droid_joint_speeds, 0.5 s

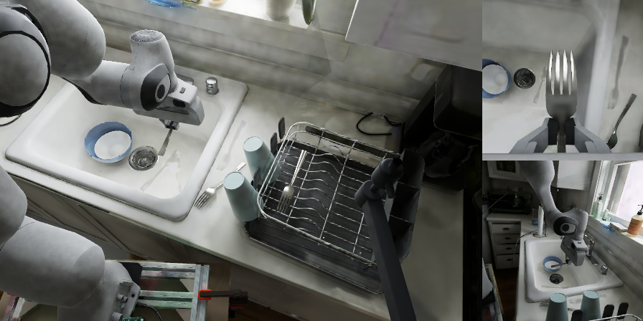R joints -14 9 -2 -143 -5 147 46, 434 -127 119, -11 -2 -99, -21 -98 5, 8. Camera -113 -349 848, 51 2 -86, 4 -100 0

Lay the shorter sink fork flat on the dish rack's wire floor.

[-0.29, -0.27, -0.31, 0.11, 0.03, -0.28, -0.47, 0.97]
